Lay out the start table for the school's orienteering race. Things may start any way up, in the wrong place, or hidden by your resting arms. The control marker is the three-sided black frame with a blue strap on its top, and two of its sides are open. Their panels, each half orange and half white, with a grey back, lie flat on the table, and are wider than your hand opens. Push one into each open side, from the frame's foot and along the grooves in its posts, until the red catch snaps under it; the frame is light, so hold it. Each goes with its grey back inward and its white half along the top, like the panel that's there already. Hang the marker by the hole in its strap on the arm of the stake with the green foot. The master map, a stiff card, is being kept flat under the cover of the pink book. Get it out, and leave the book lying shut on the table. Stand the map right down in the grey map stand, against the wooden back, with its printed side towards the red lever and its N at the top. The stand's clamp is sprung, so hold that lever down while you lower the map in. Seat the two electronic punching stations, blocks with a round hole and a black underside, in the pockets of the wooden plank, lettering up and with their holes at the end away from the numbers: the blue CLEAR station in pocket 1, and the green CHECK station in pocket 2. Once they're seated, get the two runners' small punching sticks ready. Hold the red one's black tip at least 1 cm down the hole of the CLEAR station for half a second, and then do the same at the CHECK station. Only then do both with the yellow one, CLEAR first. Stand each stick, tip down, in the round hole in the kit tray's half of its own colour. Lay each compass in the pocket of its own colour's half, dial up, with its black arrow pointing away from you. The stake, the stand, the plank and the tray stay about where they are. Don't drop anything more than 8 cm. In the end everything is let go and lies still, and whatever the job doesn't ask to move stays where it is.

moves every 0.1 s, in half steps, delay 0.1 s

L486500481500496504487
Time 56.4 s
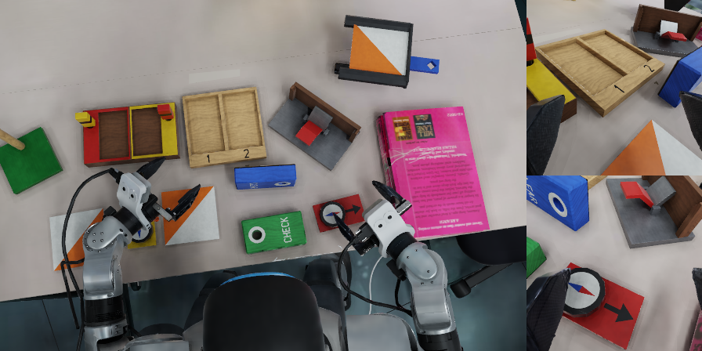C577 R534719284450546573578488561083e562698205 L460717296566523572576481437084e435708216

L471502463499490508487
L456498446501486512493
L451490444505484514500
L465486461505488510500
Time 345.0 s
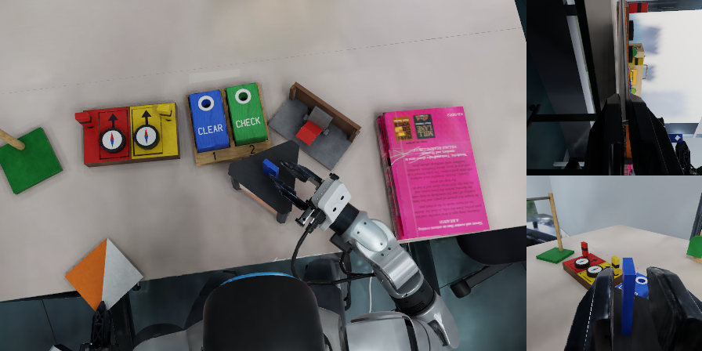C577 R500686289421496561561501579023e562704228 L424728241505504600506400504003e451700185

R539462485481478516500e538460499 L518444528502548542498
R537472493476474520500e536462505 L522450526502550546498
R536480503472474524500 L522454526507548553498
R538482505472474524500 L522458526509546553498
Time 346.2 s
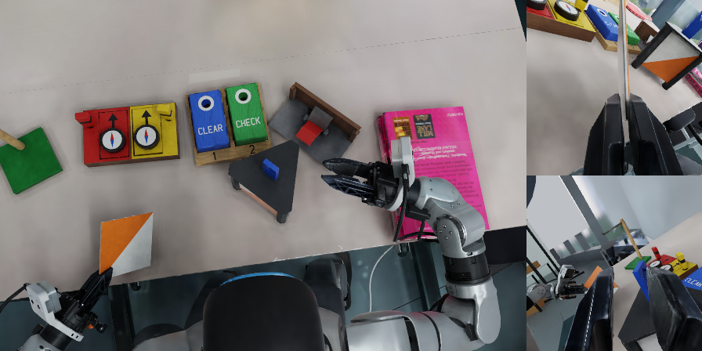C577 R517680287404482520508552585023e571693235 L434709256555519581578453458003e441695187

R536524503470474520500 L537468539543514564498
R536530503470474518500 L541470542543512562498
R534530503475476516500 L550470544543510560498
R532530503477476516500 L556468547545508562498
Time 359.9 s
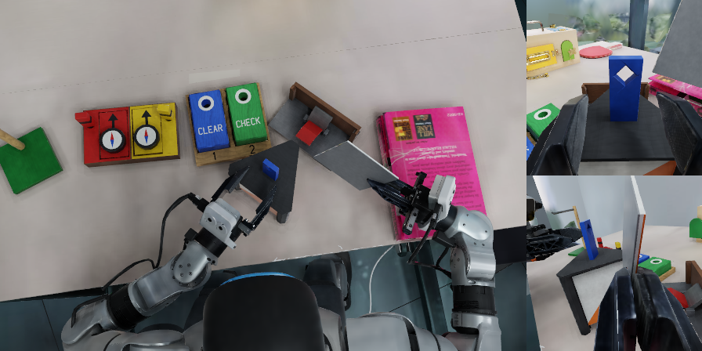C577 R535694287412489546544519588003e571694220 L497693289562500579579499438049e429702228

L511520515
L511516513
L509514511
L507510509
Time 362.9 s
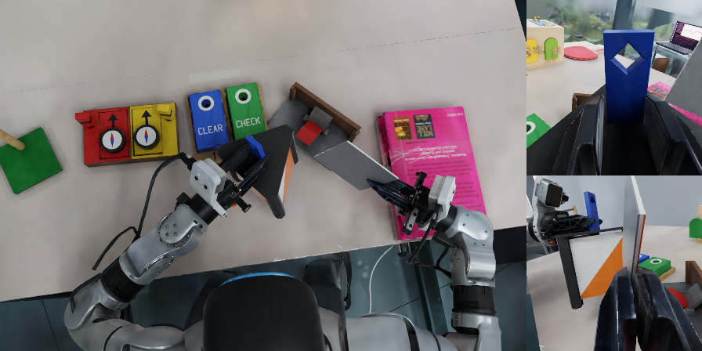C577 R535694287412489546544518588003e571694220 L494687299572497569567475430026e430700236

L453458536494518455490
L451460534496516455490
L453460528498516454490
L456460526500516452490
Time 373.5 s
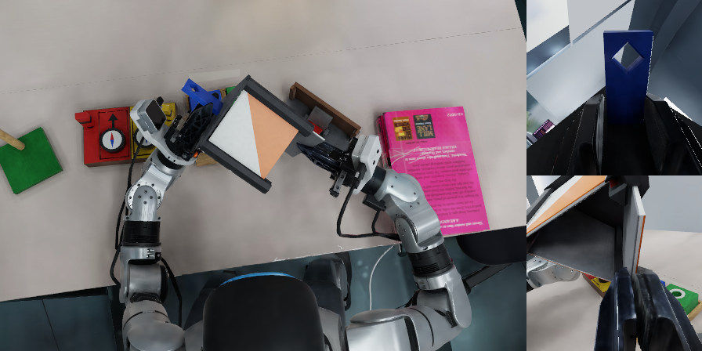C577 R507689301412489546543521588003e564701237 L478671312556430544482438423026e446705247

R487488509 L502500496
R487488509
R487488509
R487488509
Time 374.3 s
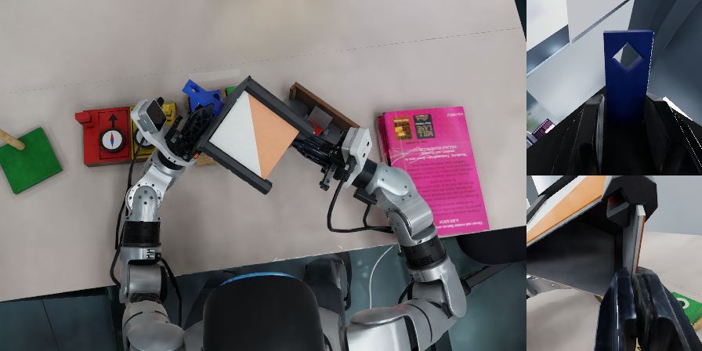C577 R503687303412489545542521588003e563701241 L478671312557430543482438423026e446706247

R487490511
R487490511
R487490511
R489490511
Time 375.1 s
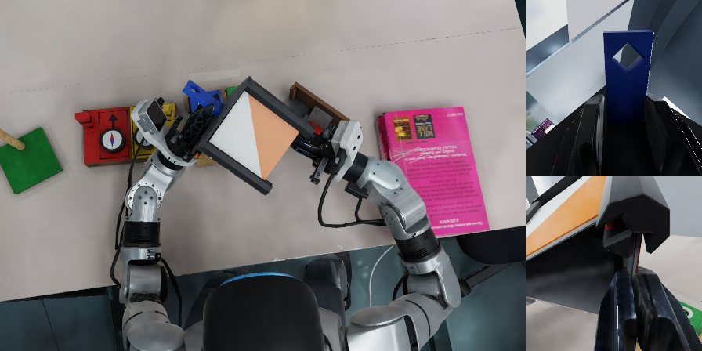C577 R499685305411489545542521588003e561701244 L478671311557430543482438423026e446706247

R489490511
R487490511
R487490511
R487490511 L504504500
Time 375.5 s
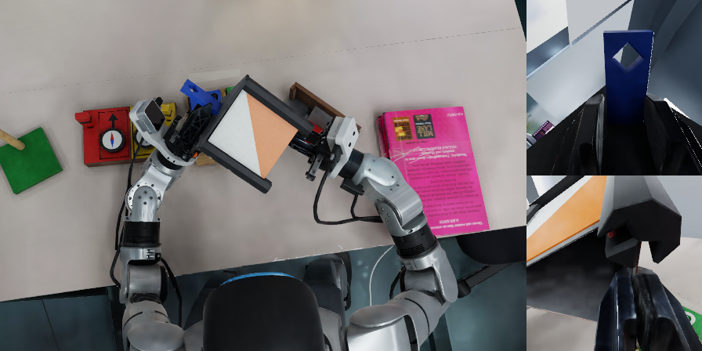C577 R498685306411489545542521588003e560701246 L477670312556429543482439423026e446706247

R487490511 L506504501
R489490509 L508504499
R491490507 L510502497
R494490505 L510502495500506502490
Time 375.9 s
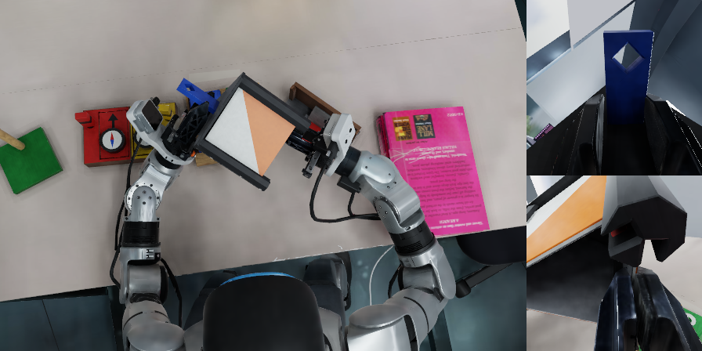C577 R497685307412489546543521588003e559701247 L477671312555429544483439423026e446706247

R494490505 L512502495500506502490
R494490505 L512502495500506502490
R494490505 L512502495500506502490
R494490503 L512502495500506502490
R494490503 L512502495500506502490
R498494502 L512502495500506502490
R502498500502500500497 L512502495500506502490
R504500498 L512502495500506502490
R506500499 L510502495
R508500499 L510500497
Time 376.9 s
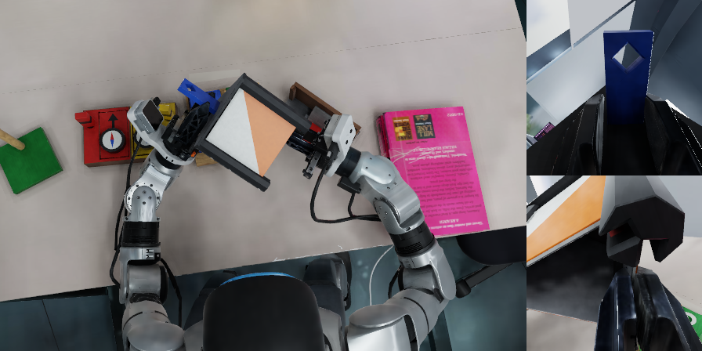C577 R497685306412489546543522588003e560701246 L477671312556430544483438423026e446706247

R510500497 L508500497
R512500497 L506500499
R510500497 L504498498
R510500499
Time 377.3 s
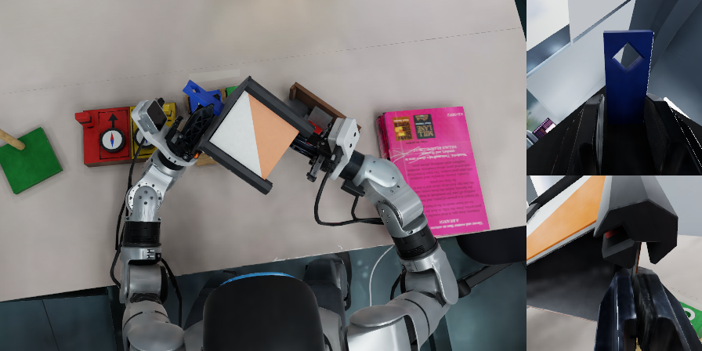C577 R499686305412489546543522588003e560701245 L479672312557430543482437424026e446706247

R508498501 L498494500
R506496503 L496494500
R504496502 L494494499
R504496502 L494494499
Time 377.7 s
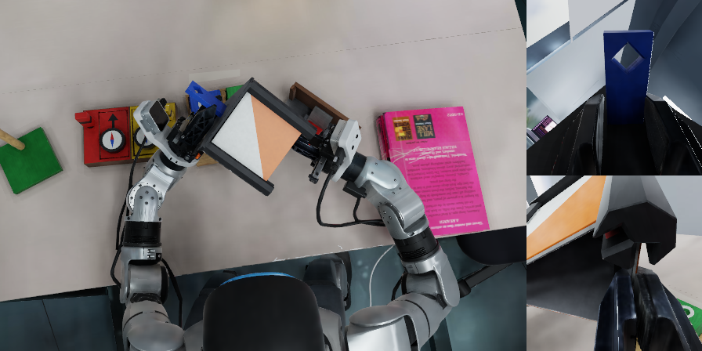C577 R500686305412489545542522588003e561701244 L479672311558431543481437424026e446706247

R504496502 L494494499
R504496504 L494494501
R504496504 L494494501
R504496504 L494494501
R504496504 L494494501
R504496504 L494494501
R502496504 L494494501
R502496502 L494494501
R502498502 L494494501
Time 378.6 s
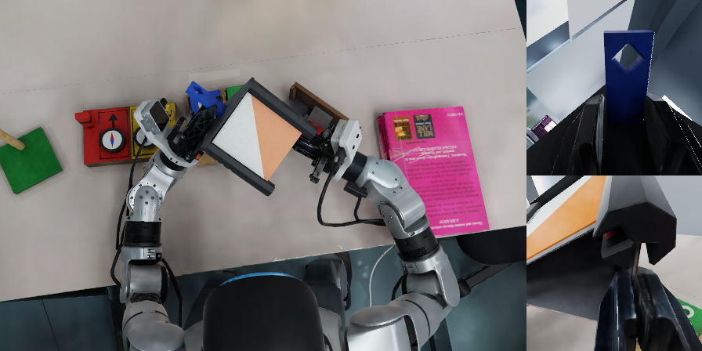C577 R500686305411489545542521588003e561701244 L479672311558431543481438424027e446706247

R502498502 L494494501
L494496501
R502498502 L494496501
R502498502 L494494501
L494494501
L494494501
L494494501
L494496501
R500498502500500498517 L494496501
R500498500500500498517 L494496501
R498500500500500500512 L496498502
R496502498 L498502504
R496502496 L498502504
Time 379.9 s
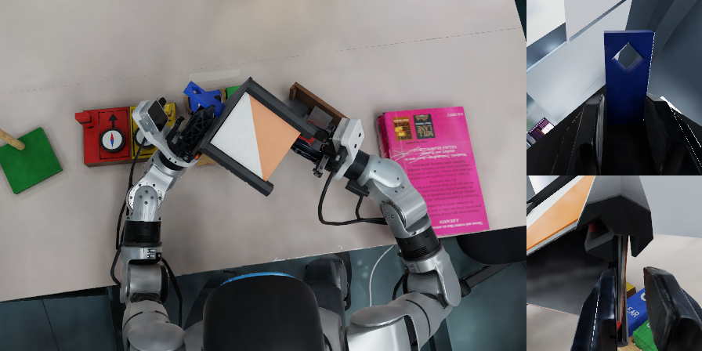C577 R501686306412489546544520588019e562701243 L479671311557429542480439424027e446706247

R494502495
R494502495
R494502495
R494502495
R515508483 L502504502
R537516471 L506506501498502502490
R561520469501504494500 L487510491495490512490
R572512474503514492500 L467514483490478521490
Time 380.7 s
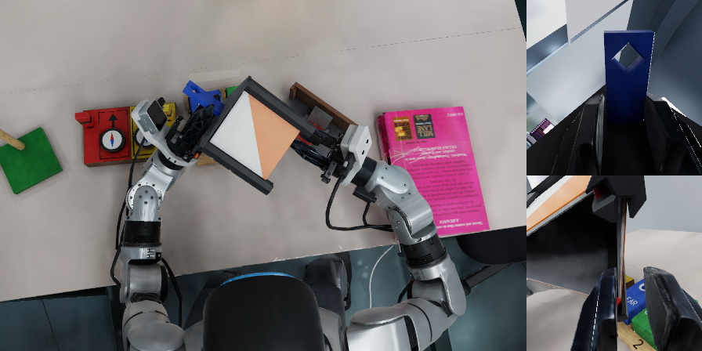C577 R507690303413492548546521586019e564700239 L478672312558431544483437424027e445706244

R573512494502530480500 L444514471489464529490
R567512512500544472500 L435506466491458531490
R567518518501552464500 L423508461491452535490
R571530514499554462500 L417506459489448537490
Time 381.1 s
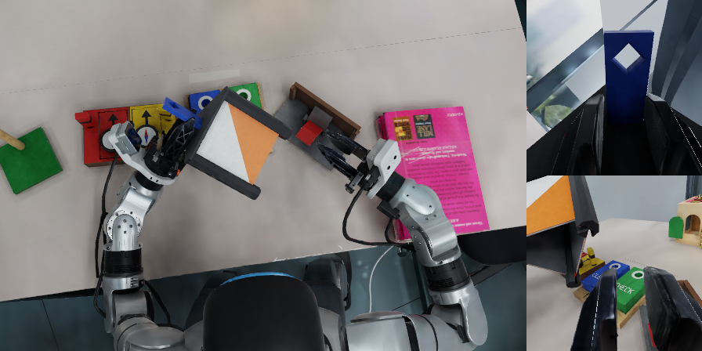C577 R520693304426504567567512573019e569697229 L467677306557448564514430430027e439708232

R578532503502554458500 L409506458489446539490e475498414
R583530497502554454500 L407504458490444541490e483494416
R586528483502552452500 L405510460488444545490
R586528475504550450500 L407518460484442547490
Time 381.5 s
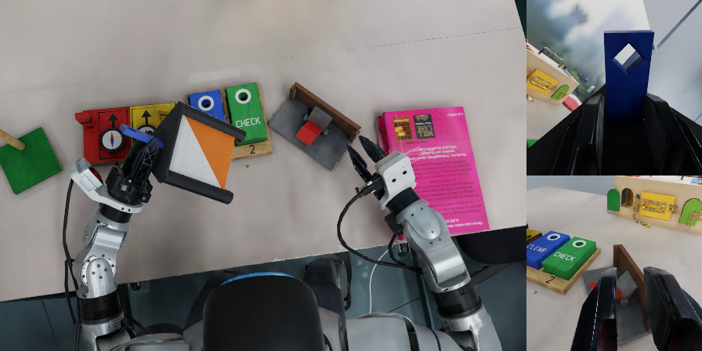C577 R535699303456520587588491547019e571693220 L451680299544468584552433447027e434707217

R588526461505546446500 L405512460486442545490
R586520455507544444500 L401510459488442545490
R581518445507542442500 L399512459488442545490
R576514438509538441500e490458433 L397512457486442547490
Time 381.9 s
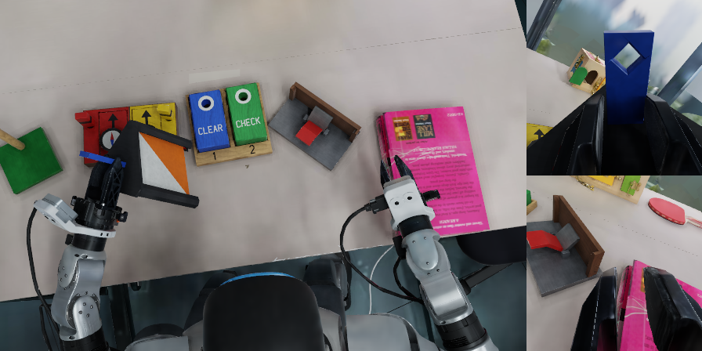C577 R553704294494527596588456518019e570686207 L433683292516487598583449479027e434703204

R566516427509532437500e486450435 L397516457486440547490
R553518422507526436500 L395516455484440547490
R535518419510520435500 L395514455486440547490
R525524414508516434500 L398516453484442547490
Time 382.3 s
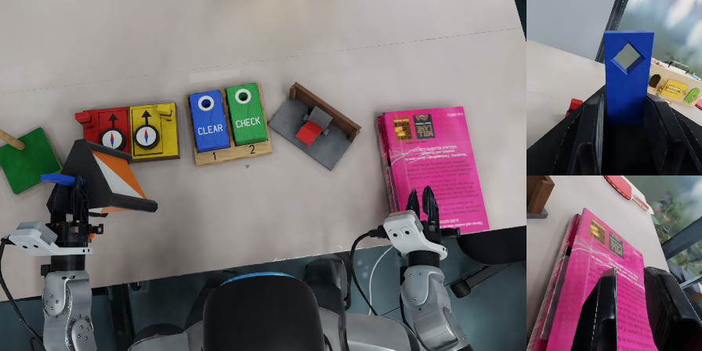C577 R563707282518521596569428503019e568680198 L419686286490495599595468508027e435701198

R508534412506508434500 L405514456484446543490
R496542411502502434500 L411514456485450539490
R479550420497494442500 L422510469487458533490
R472556425493490445500 L425510480489462529490
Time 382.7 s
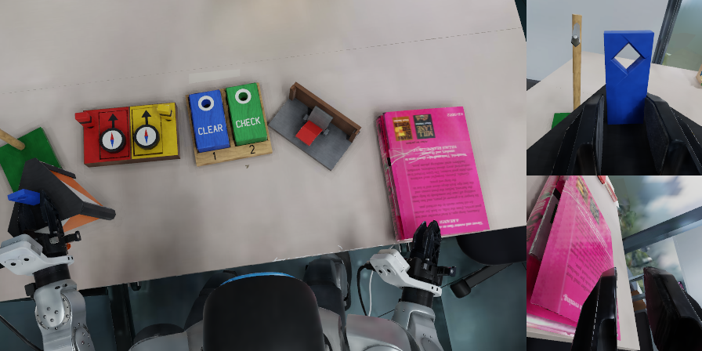C577 R564711269526507596536407497019e564679192 L405688280464497593593490536027e436701196

R469562435491492459500 L442508503492476519490
R471562443493494467500 L458506520493486511490
R480550472492496481500 L473506514494494505490
R490536497491498489500 L482508500494494505490
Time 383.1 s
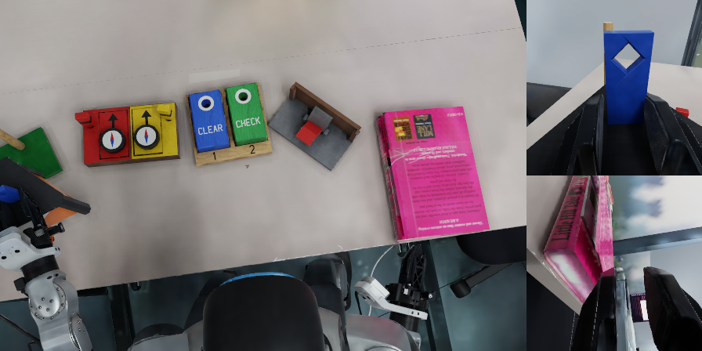C577 R561719262524502597515401498019e561682191 L398688283457496590590496543027e435701199

R496520502492500497500 L487510491494494503490
R497518492492500501500 L491504491495496506490
R495516486492500501500 L491504491495496506490
R495514486494500501500 L491504491495496506490
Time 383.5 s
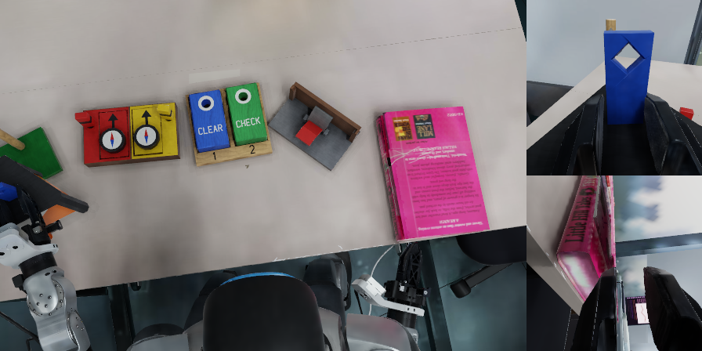C577 R561720264523502597513401499019e561684192 L398688283456497590590496544026e434701200

R495512488494502501500 L491504491495496506490
R493510487494502503500 L491502491496496504490
R493510487494502503500 L491502491496496504490
R493510487494500503500 L491502491496496504490
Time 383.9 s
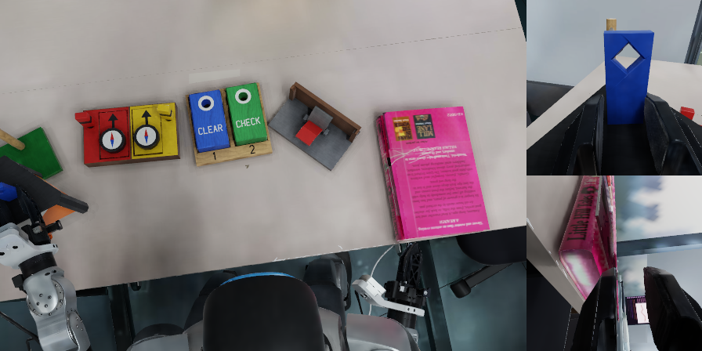C577 R561720264523501597513401498019e561685192 L398689283456497590590497544026e434701200

R493512487494500501500 L491502491495496506490
R493512487494500503500 L491502491495496506490
R493512485494500501500 L493500491498496504490
R493512485494500501500 L493500493
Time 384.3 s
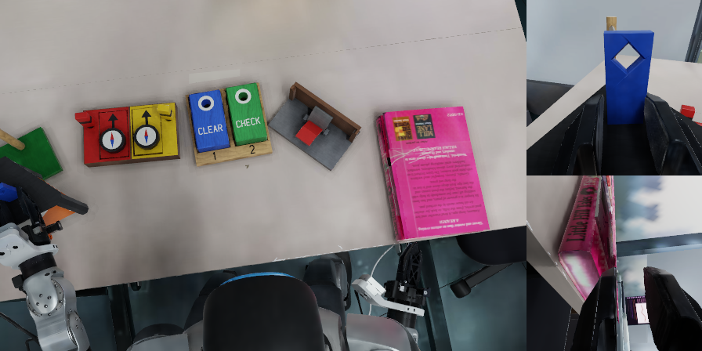C577 R561720264523501597513401498019e561685192 L398689283456498590590497544026e434701200

R495512486492500501500 L493500493
R493510487492500503500 L495500494
R493510487494500503500 L495498494
R493510487494502503500 L495500494
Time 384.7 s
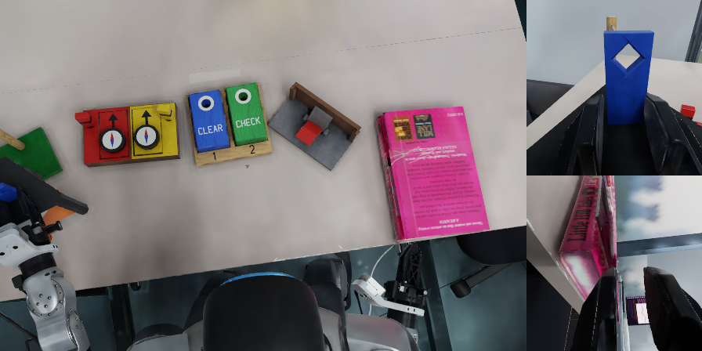C577 R561720264523502597513401498019e561685192 L398689283456498590590497544026e434701200

R495512486494502501500 L495500494
R495512486494502501500 L495500494
R495512488494500501500 L495500494
R493512487494500501500 L495500494
R493510487494500501500 L495498494
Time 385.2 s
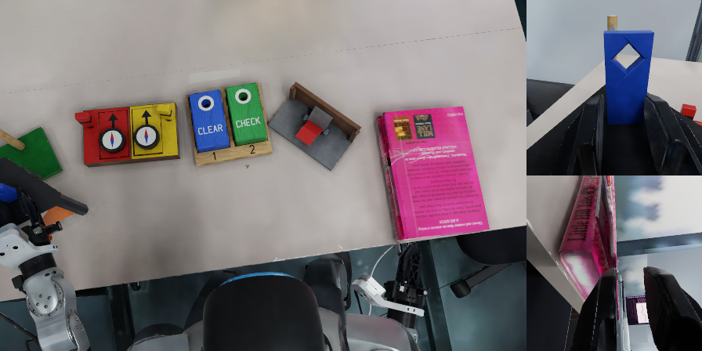C577 R561720264523502597513401499019e560685192 L397689283456498590590498544026e434701200

R493510487494500501500 L496496496
R493510487494500501500 L498496498
R493510487494500501500
R493510487494500503500
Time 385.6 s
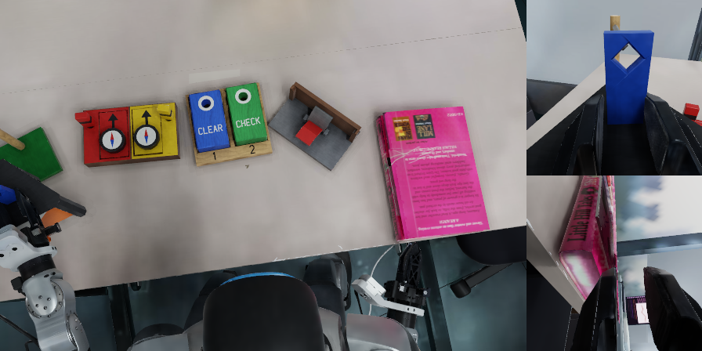C577 R561721264523502597513401499019e560685192 L397689282455498589589499545026e434701199

R493510487494500503500
R495508490
R495508490
R495508490
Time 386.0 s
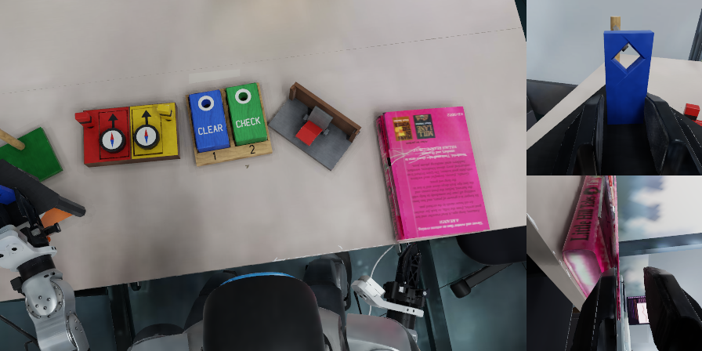C577 R560721264523503597513401500019e560684191 L397689282455498589589499545026e434701199

R497504492
R499504494
R499504494
R498502496
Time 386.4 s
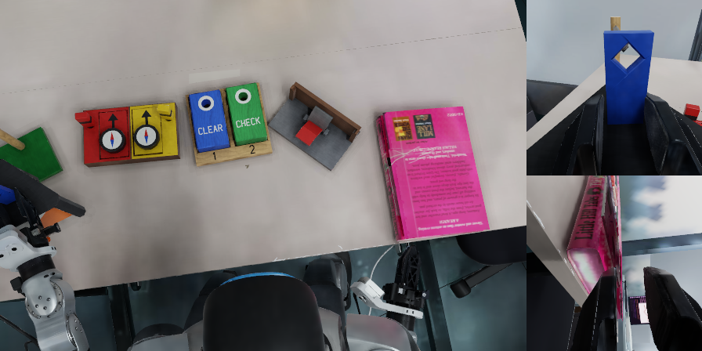C577 R560721263523503597514401500019e560684191 L397689282455498589589499545026e434701200

R498504496
R499504494 L497500506
R499504494 L495502510
R498504496 L493502513
R499504494 L493506513
R499504494 L493504515
R499504494 L493506515
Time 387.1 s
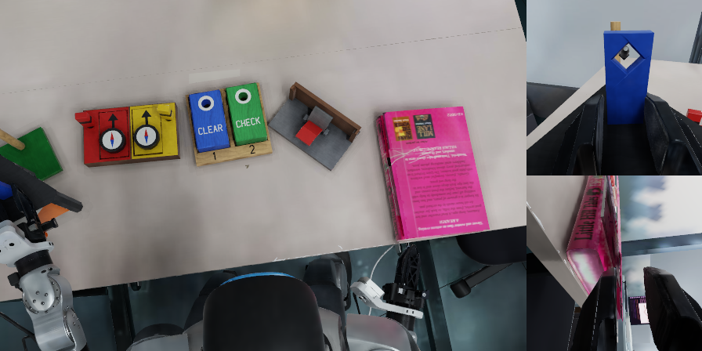C577 R560721263523503597514401500019e560684191 L396688284455496589589499545026e432701202

R498504496 L493508515
R498504496 L493508515
R498504496 L491508515
R498502496 L493506515
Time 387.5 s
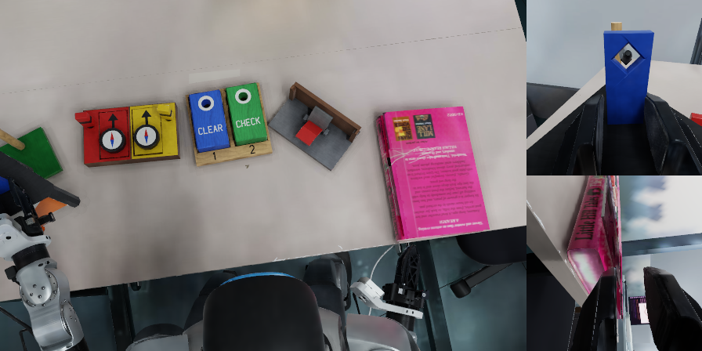C577 R560721263523504597514401500019e560684191 L394688287455497589589499545026e431701204

R498502496 L493510515
R498502496 L495510516
R498504496 L493510515
R500504496 L493508515
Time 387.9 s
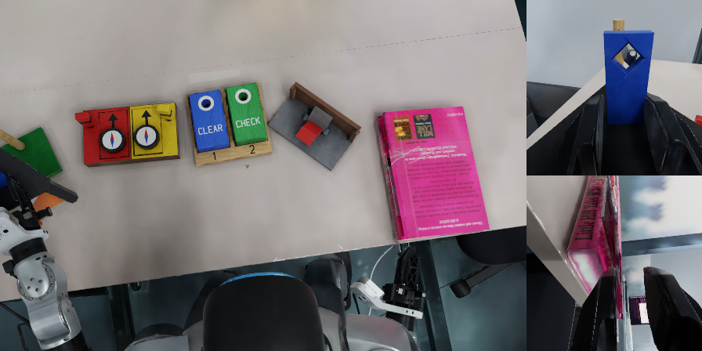C577 R560721263523504597514401501019e560684191 L393689289454498589589499546026e430701206

L493508515
L495508516
L495506516
L495504516
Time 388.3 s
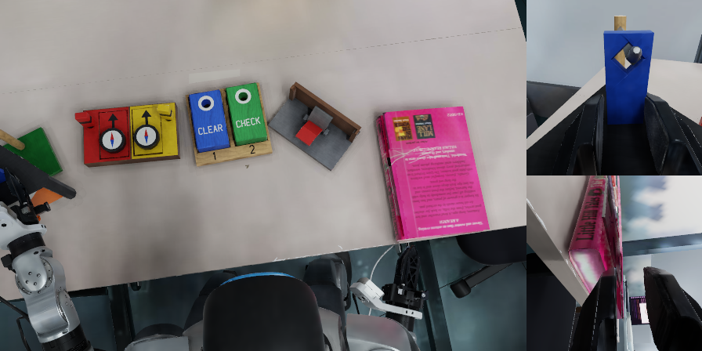C577 R560721263523504597514401501019e560684191 L391690291454498589589499546026e430701208

L495502516
L494502518
L494504518
L494506518
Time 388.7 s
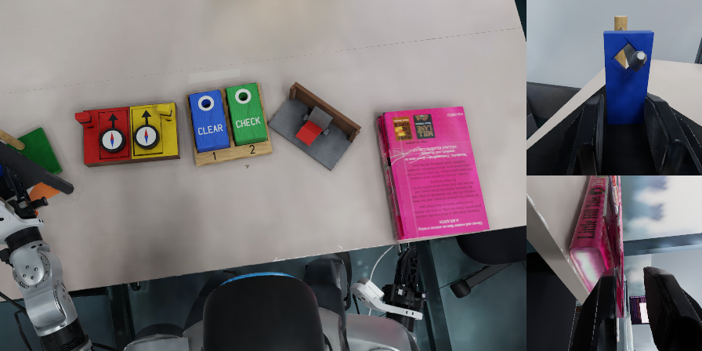C577 R560722263523504597514401501019e560684191 L390690293454497589589499546026e429701211

L497506516
L497508514
L497508508
L499506506
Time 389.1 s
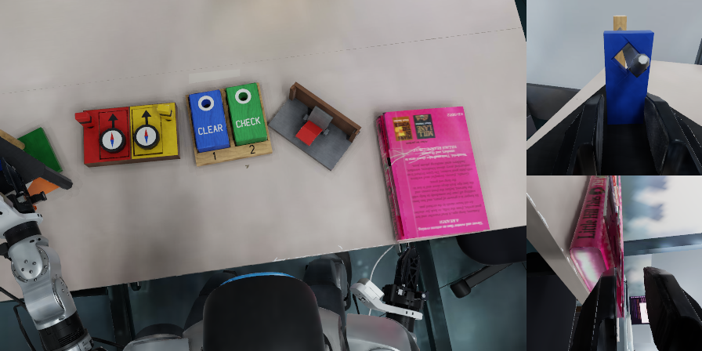C577 R560722263523504597514401501019e560684191 L390690295455497589589499545026e429701212

L500506504
L500506504
L500506504
L500506504
L500506504
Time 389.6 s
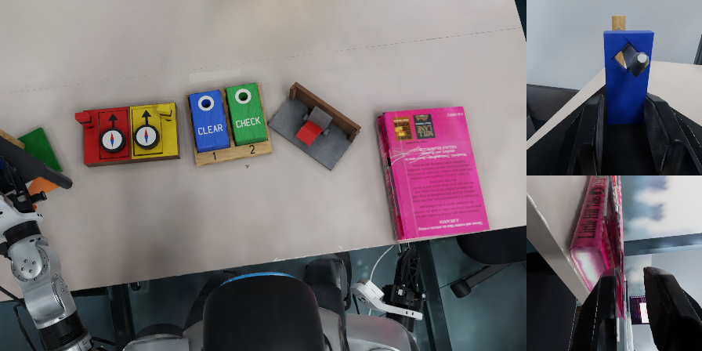C577 R560722263523504597514401501019e560684191 L390690295455497589589499545026e429701213

L500504502
L500504500
hold
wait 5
L500502500500498500518
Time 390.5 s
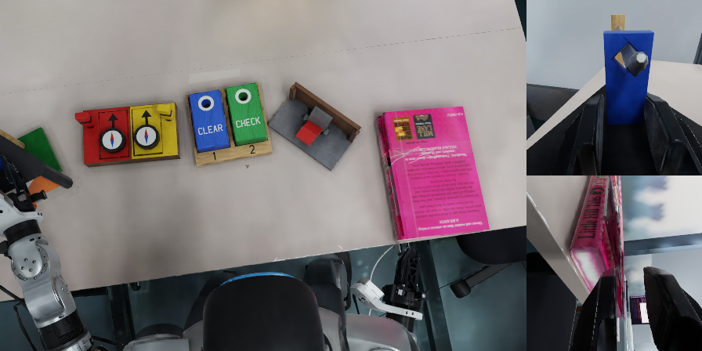C577 R560722263523504597514401501019e560684191 L390691295455497589589499545026e429701213

L500502500500498500518
L502502500500500500513
L504502502
L504502502
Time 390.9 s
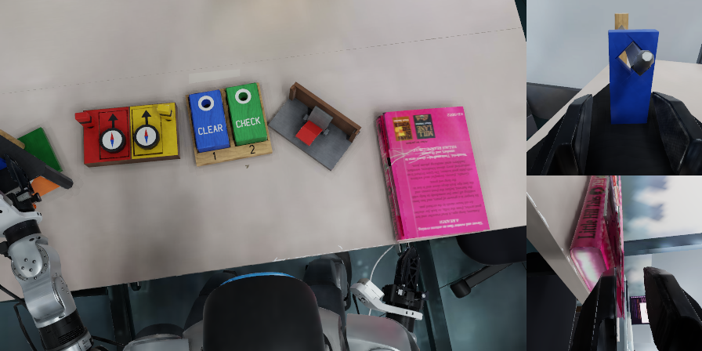C577 R560722263523504597514401501019e560684191 L389691295454498589589500546043e429702213

L504502502
L504502502
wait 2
R499500506500500498500 L507498489
R501500510502500496500 L514496475
R501502512503500494500 L522496460
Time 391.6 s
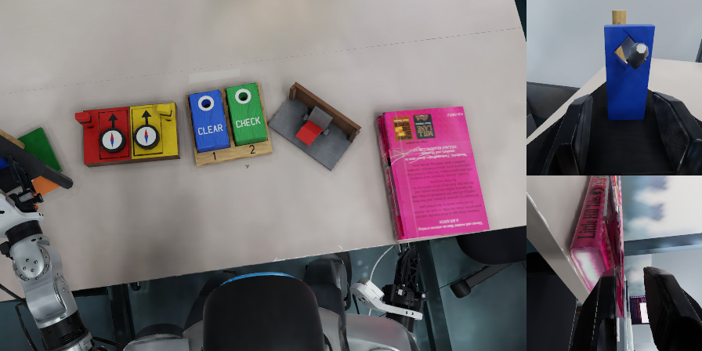C577 R560722263523504597514401501019e560684191 L391691294455498589589500545043e429702211

R501504512503500492500 L524494452
R499502508 L517496467
R499500506 L515494471
R499500506 L513494471
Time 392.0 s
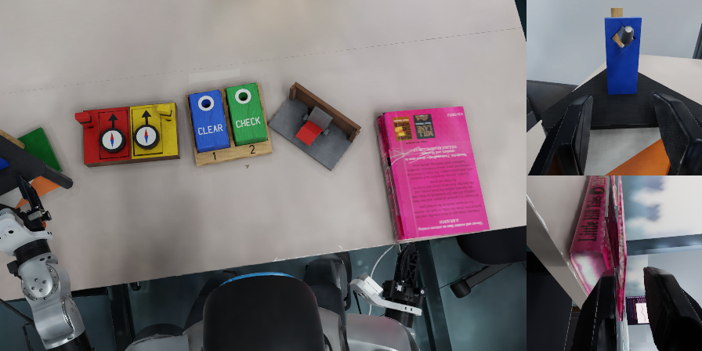C577 R560722264523503597511401500019e560686192 L394691288455498589589500545043e432702204

R499500508502500496500 L515498467
R499500506 L510494477
R500500504 L510494481
L506496482
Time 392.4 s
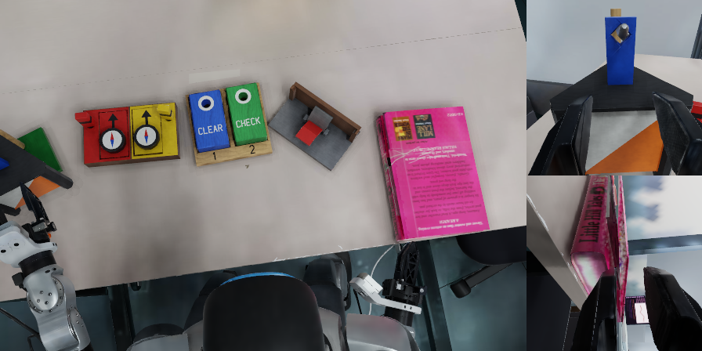C577 R560723265524502597510401500019e560687192 L396691283455497589589500545043e434702200

R500498504 L508498483
R500496504 L506500482
R500496504 L508500481
R498496504 L506500480
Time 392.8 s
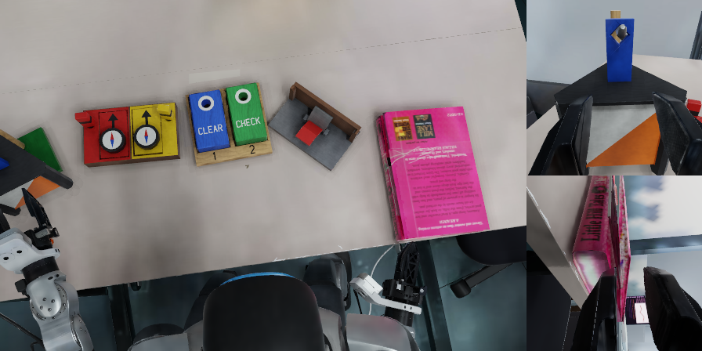C577 R560723265524502597510401500019e560687192 L397691281454497589589500546043e436701198

R498496504 L505498486
R498496504 L503498494
R498496504
R498496504 L498502496
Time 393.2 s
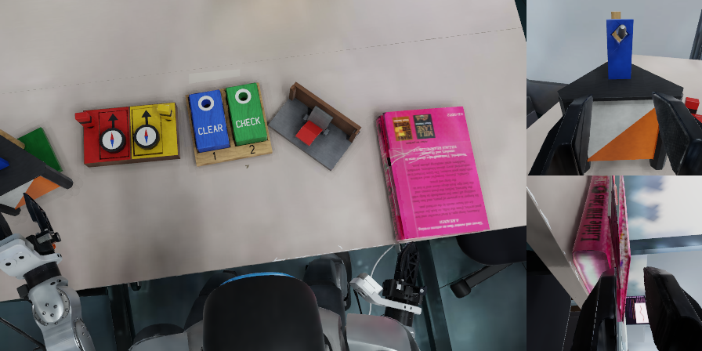C577 R560723265524502597510400500019e560687192 L398691279454497589589500546043e436701197

R500496504 L498502496
L498502496
L498502496
L498502496
L498502496
L498502496
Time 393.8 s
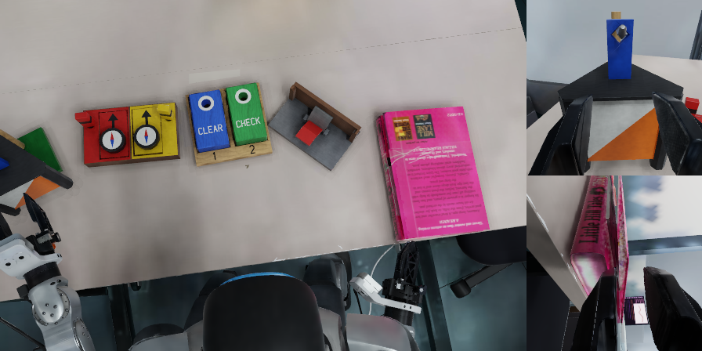C577 R560723265524502597510400499019e560687193 L398691279454497589589500546043e437701196

hold
hold
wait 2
R501498506
R503496510500500502500
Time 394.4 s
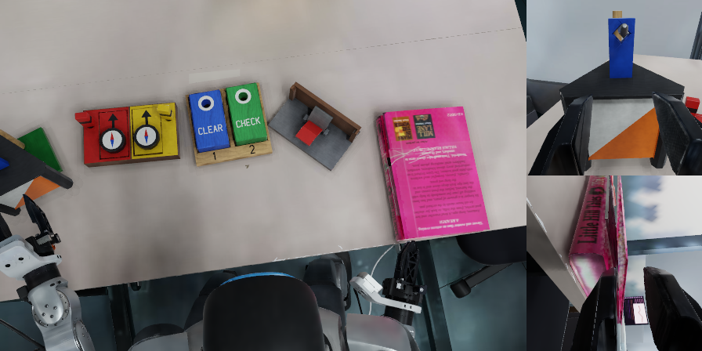C577 R560722266524501597510400499019e560687193 L398691279454497589589499546043e437701196

R505494512498500504500
R507496513
R509498513
R509500515
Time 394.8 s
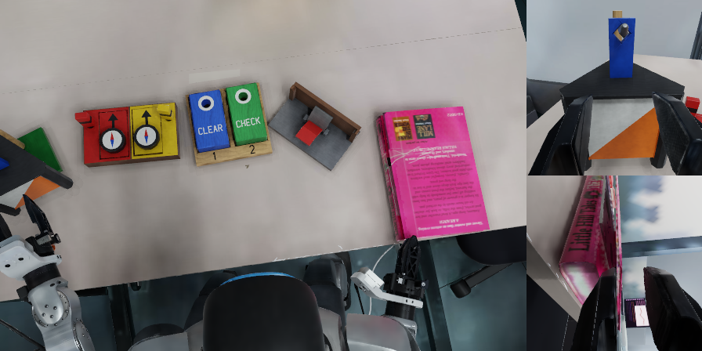C577 R561721268523502597511401500019e561687194 L398691279454497589589499546043e437701196

R507500513
R505500512
R505502506
R504502502
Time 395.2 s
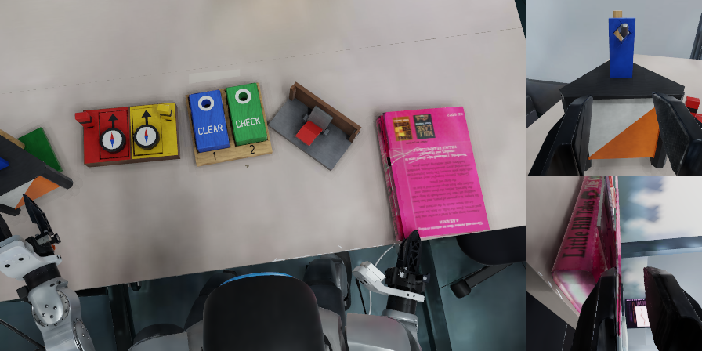C577 R561721270523502597511401500019e561688194 L398691279454497589589499546043e437701196

hold
hold
hold
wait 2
R502500500500500500481
